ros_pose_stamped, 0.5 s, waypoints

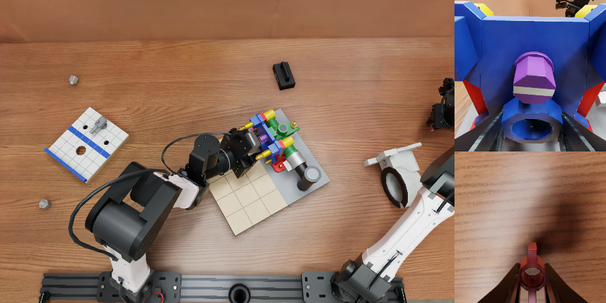R 437 -567 32, 24 1 -97, -8 -100 -3, 21. L 342 -51 98, 46 -85 -27, -88 -48 0, 44. Camera 25 33 888, 36 0 -93, 0 -100 0
right_pose: {position: {x: 0.4370, y: -0.5672, z: 0.0316}, orientation: {x: -0.992, y: 0.042, z: -0.120, w: 0.009}}
right_gripper: {position: 0.0213}
left_pose: {position: {x: 0.3422, y: -0.0514, z: 0.0985}, orientation: {x: 0.684, y: -0.408, z: 0.521, w: 0.308}}
left_gripper: {position: 0.0440}

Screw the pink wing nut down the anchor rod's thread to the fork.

right_pose: {position: {x: 0.4268, y: -0.4297, z: 0.1496}, orientation: {x: -0.957, y: 0.261, z: -0.124, w: -0.025}}
right_gripper: {position: 0.0000}
left_pose: {position: {x: 0.3420, y: -0.0513, z: 0.0985}, orientation: {x: 0.684, y: -0.407, z: 0.520, w: 0.308}}
left_gripper: {position: 0.0000}
